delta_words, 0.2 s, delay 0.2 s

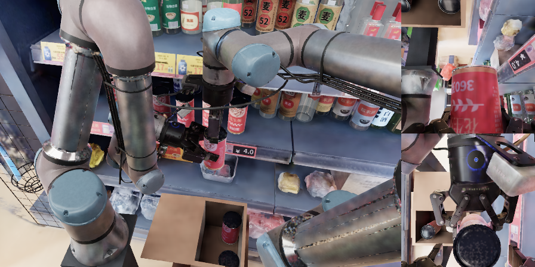R 43 501 556, 0 100 -1, 16 1 99, 87. L 49 573 557, 93 34 -13, 13 1 99, 66. Camera 373, 0 67 74, 100 0 0

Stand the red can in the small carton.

R down 18 away 3 close 1 L close 40
